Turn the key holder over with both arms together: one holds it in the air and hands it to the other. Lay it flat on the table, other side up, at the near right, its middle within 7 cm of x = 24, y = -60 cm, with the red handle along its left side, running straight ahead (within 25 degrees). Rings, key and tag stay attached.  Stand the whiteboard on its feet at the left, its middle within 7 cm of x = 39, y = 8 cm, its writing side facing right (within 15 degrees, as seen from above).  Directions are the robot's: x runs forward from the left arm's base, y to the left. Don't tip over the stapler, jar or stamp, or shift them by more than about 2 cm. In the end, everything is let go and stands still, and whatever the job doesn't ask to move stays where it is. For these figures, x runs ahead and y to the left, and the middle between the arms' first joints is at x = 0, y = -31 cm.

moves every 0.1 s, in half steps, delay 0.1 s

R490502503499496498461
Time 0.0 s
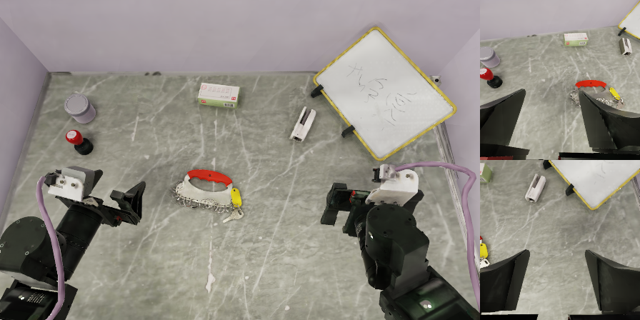C567 R556647295510545589599499490091 L439643303527517595596497474091

R480506507496490498461
R462512513491480494472
R445512520490472493500
R424508528489460488500
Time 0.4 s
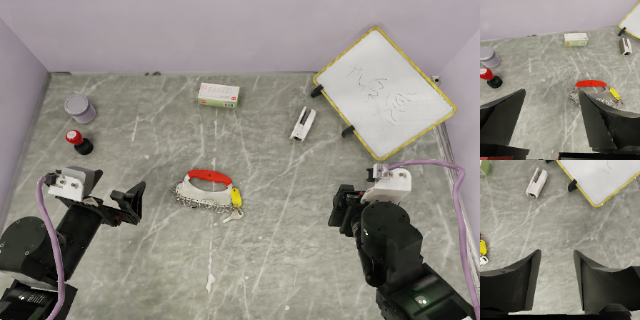C567 R554651295507549587600497493053 L439643303527517595596497474091

R410496536491454487500
R402490542492448489500
R399492541491446487500
R399496541489444488500
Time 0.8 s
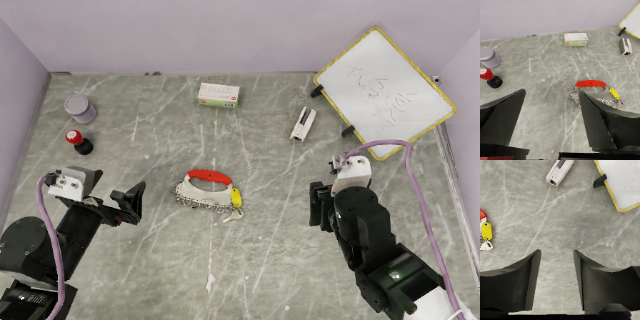C567 R542656298493557582599492514053 L439643303527517595596497474091

R397500538488444487500
R395502536488444487500
R396502533488442487500
R397504532485442486500
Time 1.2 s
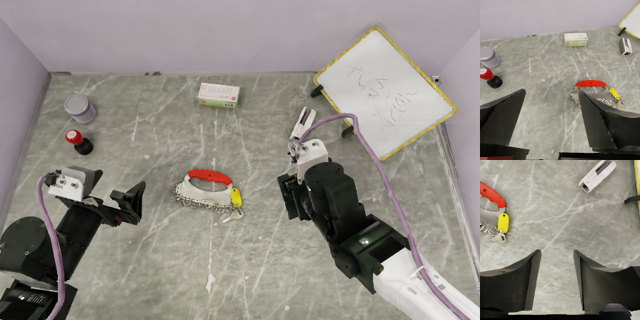C567 R529659303478566572592488538053 L439643303527517595596497474091

R399504531485442486500
R399506531485442486500
R400508525485442486500
R402512522482440486500
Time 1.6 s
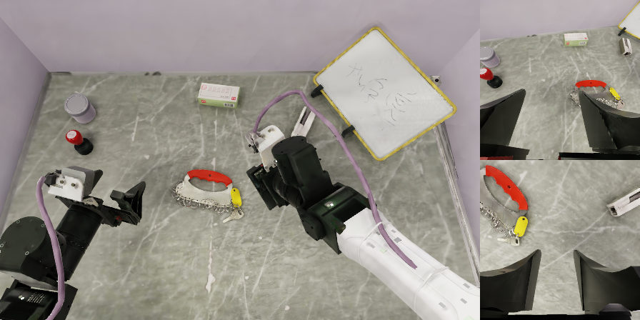C567 R515663309467574559579488560053 L439643303527517595596497474091

R402512519482440486500
R404514518482440486500
R406516514481442487500
R435510502485454489500
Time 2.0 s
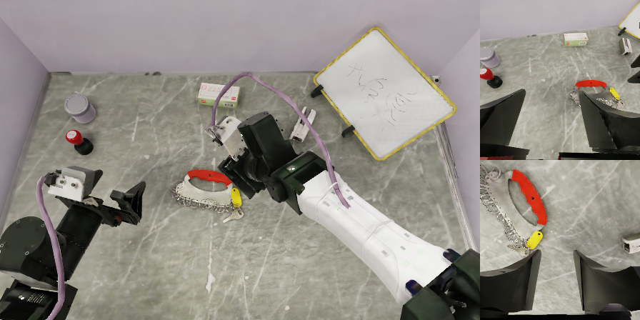C567 R500666315459581542560489579053 L439643303527517595596497474091

R444508498486458491500
R454506494486462491500
R447500501487464492500
R456500497491470494500
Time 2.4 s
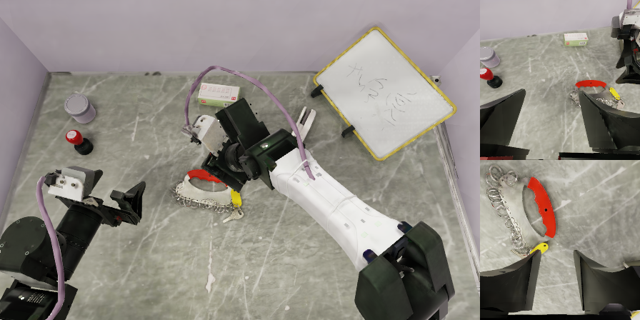C567 R492669318457585530545492589053 L439643303527517595596497474091

R466504487488472494500
R474502484489476495500
R469496495492478496500
R471498494493478497500
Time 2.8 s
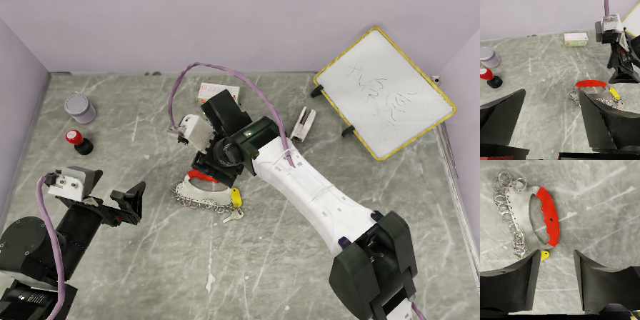C567 R487671319457588522536495593053 L439643303527517595596497474091

R473498490493480497500
R476500488493480497500
R477498489492482499500
R477496492493482500500
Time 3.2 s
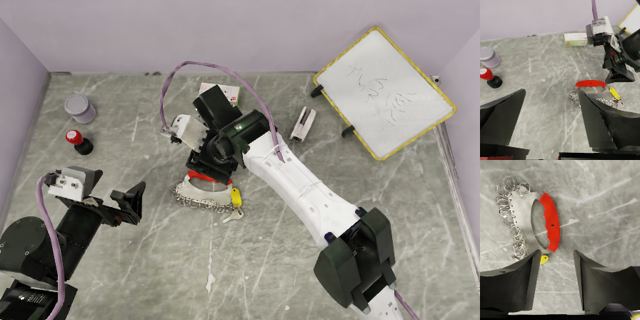C567 R484671320458589517530496595053 L439643303527517595596497474091

R482496488494486499500
R490498483494488499500
R493496480494490499500
R491492487497492502500
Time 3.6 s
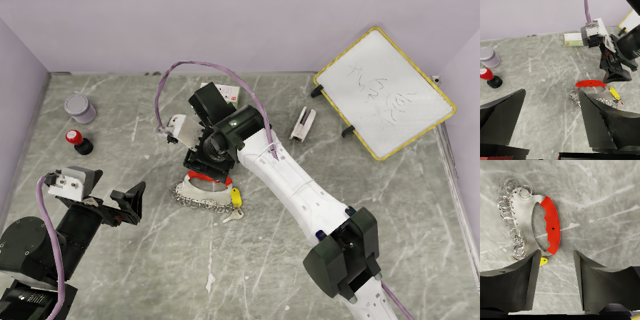C567 R483672320458590514527498596053 L439643303527517595596497474091

R489490491498492504500
R487490492500492503500
R487490492500492503500
R488490494501492504500
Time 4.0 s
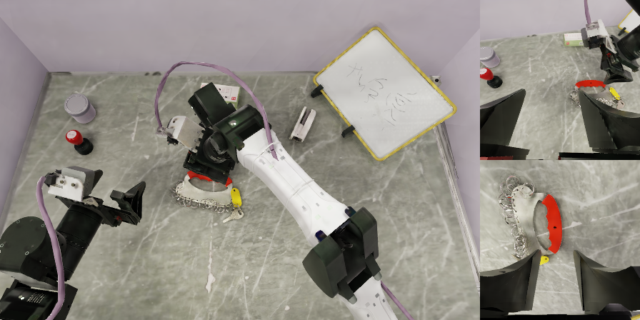C567 R483672319459590513527498596053 L439643303527517595596497474091

R488492494501492504500
R488492494500492503500
R487492492500494503500
R488492494500494503500
R490494493500494503500
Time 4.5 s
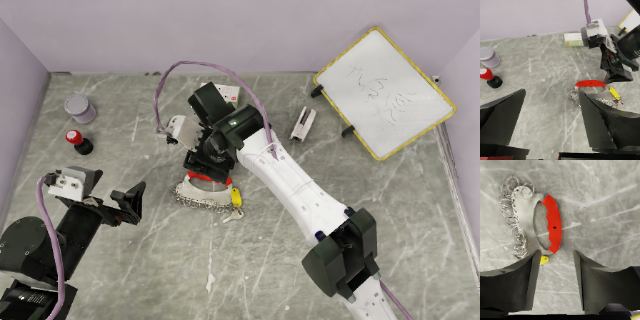C567 R483672319459590513526498596053 L439643303527517595596497474091

R490494493500494503500
R490494493500494503500
R490494493500494503500
R490492493500494503500
R490494493500494503500
R491494494500494503500
R492494496
R493494497
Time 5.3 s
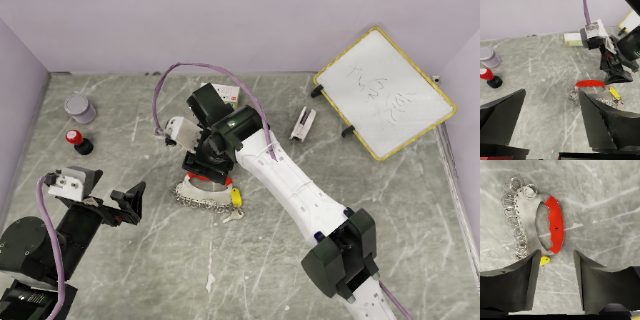C567 R482672319458590512525499597053 L439643303527517595596497474091

R494494499
R494494499
R494494499
R494494499
R494494499
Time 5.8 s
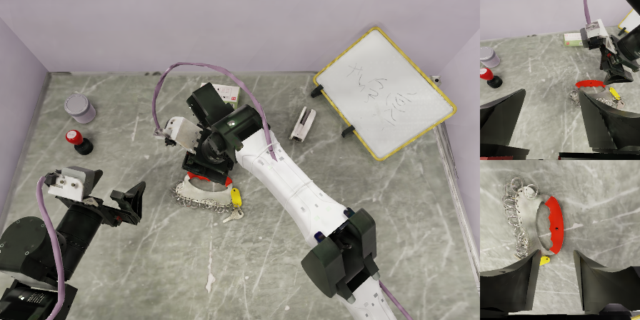C567 R482672318458590512525499597053 L439643303527517595596497474091

R494494499
R492508499
R490522500
R487536499498498501500
R486546501
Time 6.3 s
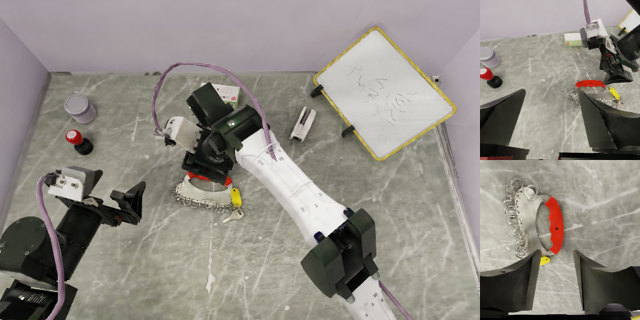C567 R482672319458590512525499597053 L439643303527517595596497474091

R486550501497500502500
R487554502
R488554501
R490548503
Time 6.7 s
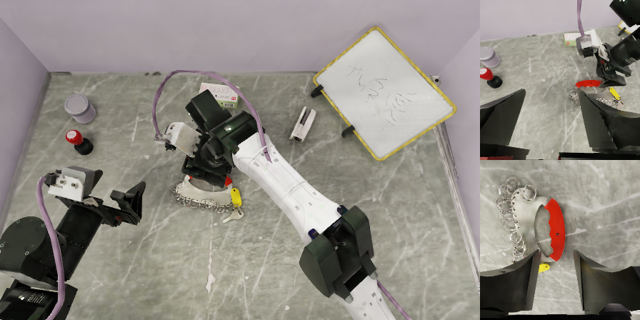C567 R481678318458590511524499597053 L439643303527517595596497474091

R491536501
R490530503
R490528503
R490530500
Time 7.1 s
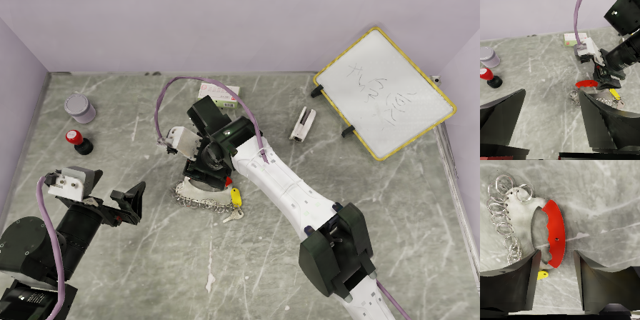C567 R481682319458590511524499597053 L439643303527517595596497474091

R492526499
R493526497
R493526497
R493530497
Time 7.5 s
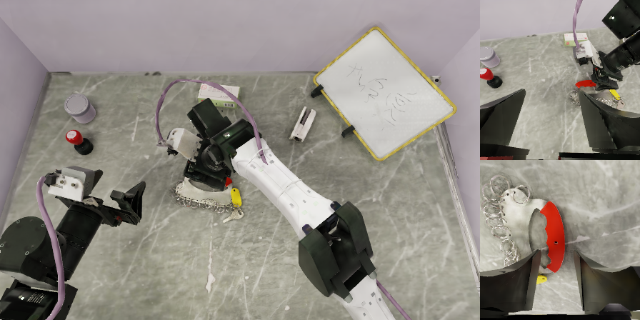C567 R481685319458590511524499597053 L439643303527517595596497474091

R493524497
R493518497
R495518496
R496518495
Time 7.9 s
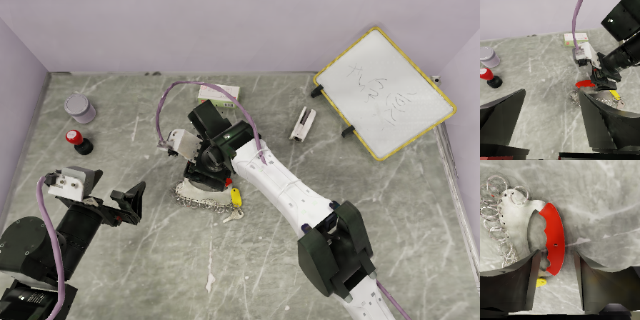C567 R480685319458590512524499597053 L439643303527517595596497474091

R496518495
R496518495
R496518495
R496518495
R496518495
R496518495
R496518495
R498518494
R501518494
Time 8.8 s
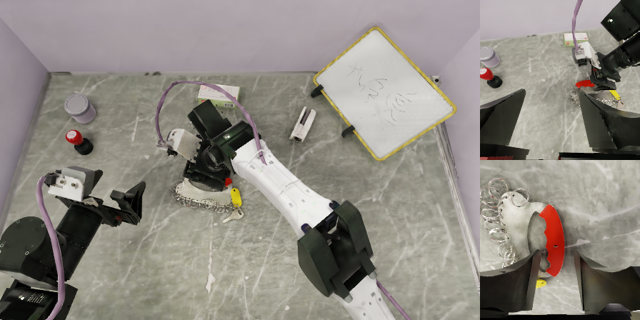C567 R480685319457589512524499597053 L439643303527517595596497474091

R501518494
R501518494496500498460
R501518494495500496460
R504518495496502495460
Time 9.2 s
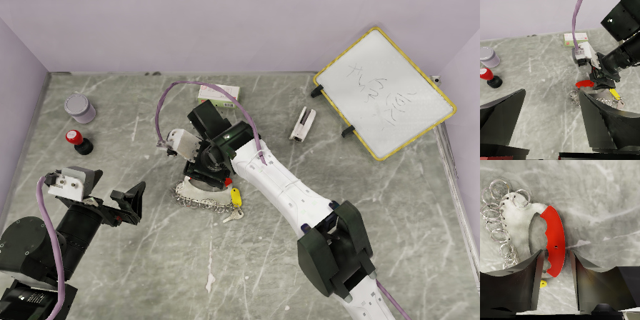C567 R479685319456589511523499597034 L439643303527517595596497474091

R504518495496502495474
R505518494496502495474
R505518494496502495474
R505518494496502495490
R505518494496502495490
R505518494496502495490
R505518494
R505518494
R505518494496502495490
R506518495
R506518495
R505502494
R507486493498502497490
R509456491
R510428490500502500490
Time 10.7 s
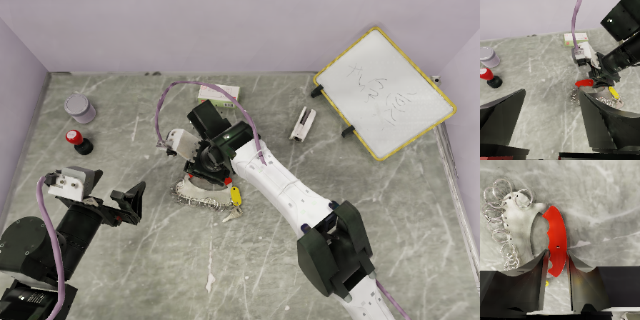C567 R479685319456589511523499597027 L439643303527517595596497474091

R510424490
R508398497503504508490 L503500500500500497461
R507368500502506513490 L506498501498500494461
R506342501503508518490 L507498503497500492472
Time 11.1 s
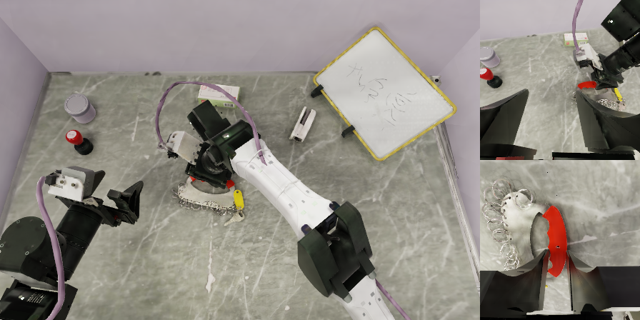C567 R481685316459591507523503597027 L439643303527517595596497474067

R500346507507508520490 L504498502497500492500
R504354502497512530490 L509496506497502485500
R515366497487518537490 L516494508495502479500
R520370498479524542490 L525490511492504469500
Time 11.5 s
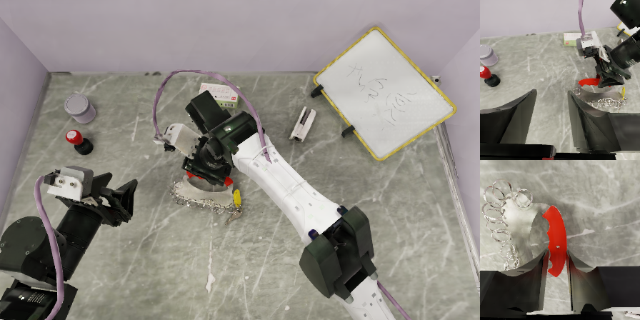C567 R480676315455589506526507596027 L440644303527518595596493474052

R524372500475528548490 L535482514493504460500
R517378500475528550490 L540470518493506453500
R509384496474526553490 L544458523495506449500
R502386496475526555490 L548448525499506447500
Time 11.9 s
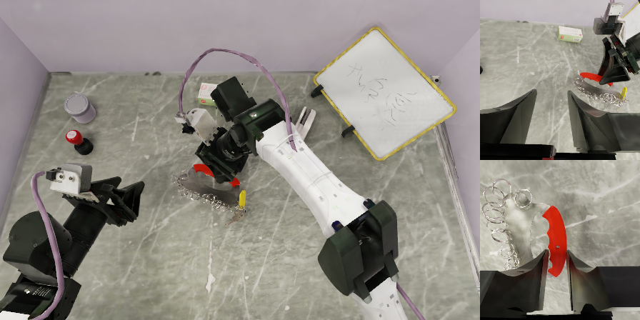C567 R485670314444583499537526589027 L443647303529522593594476476052

R499384498477524554490 L549444524500506446500
R498380501478524555490 L551446522499506444500
R501376504479524557490 L549446524499506444500
R504376502479526557490 L549442526499506444500
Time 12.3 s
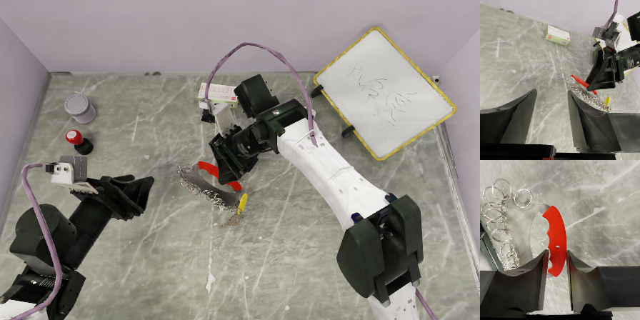C567 R488667312431572494543548576027 L448646305534521592586454478052

R504374502479526557490 L549442526499506444500
R504372505482526557490 L548440525501506443500
R503370508482524557490 L549440524501506443500
R503372508482522557490 L548440522501506443500
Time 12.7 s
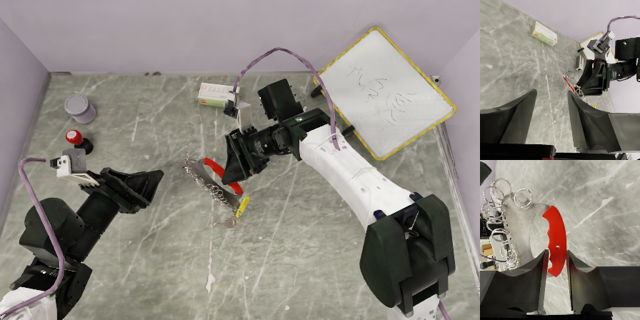C567 R490663311419558495544567559027 L453645307539518590572433482052

R507372510482522557490 L548438525502506444500
R510374507482522557490 L548438525502506444500
R512372506484522556490 L546438526502506444500
R511366509485522555490 L546438523502506444500
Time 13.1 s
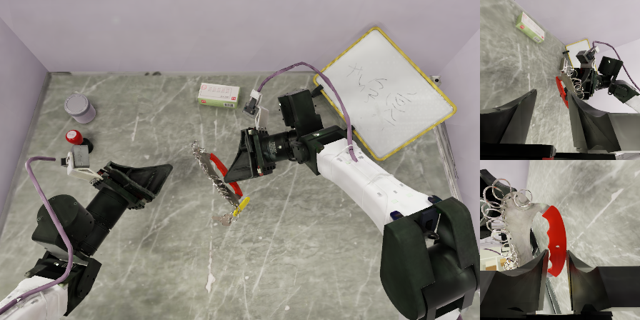C567 R492660310409542500538584539027 L459644309543514589554417487052

R513364511488522555490 L544436523501506443500
R515364511488522555490 L546436523501506443500
R519366509490522554490 L548436525501506443500
R521368509492520550490 L562440527502504449500
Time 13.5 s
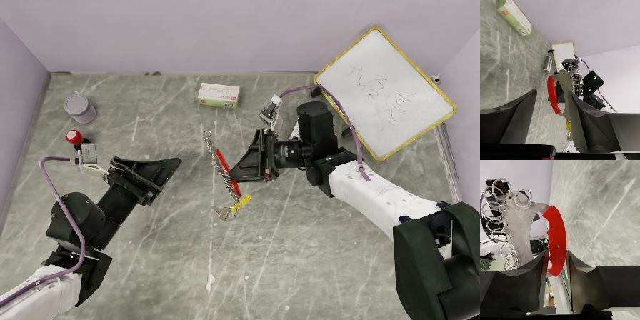C567 R493655309404525508526595517027 L465643311547508588533406492052

R521370509498518546490 L567444528504502458500
R519374509502514540490 L566446529507500465500
R516384508512510531490 L540448525510496476500
R517394510513510525490 L529452526512494482500
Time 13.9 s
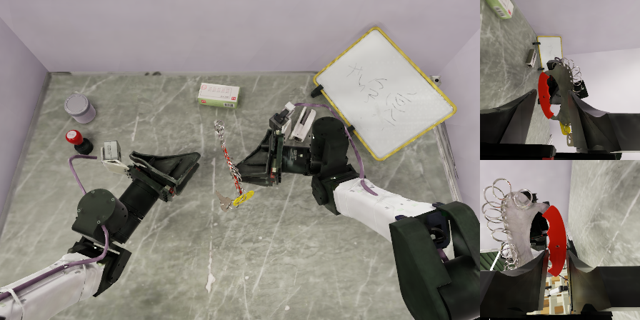C567 R495650309402511515512599502027 L476641313551504586516401495052

R517404510514510522490 L525458524509494486500
R519414509511512519490 L529460523509496489500
R520418510513512518490 L530466521509498491500
R518422512513512515490 L524468520510498493500
